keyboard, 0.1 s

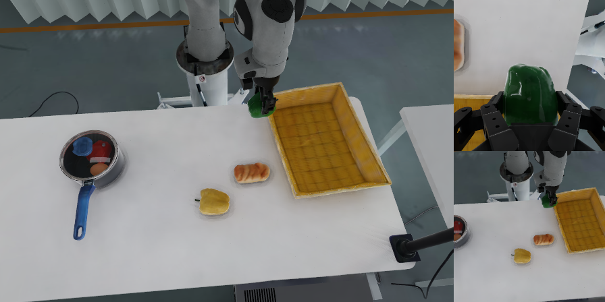R 107 740 555, 0 100 0, -24 0 97, 64. Camera 882, 0 89 46, 100 0 0

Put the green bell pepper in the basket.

> d14 r2 e1 x39
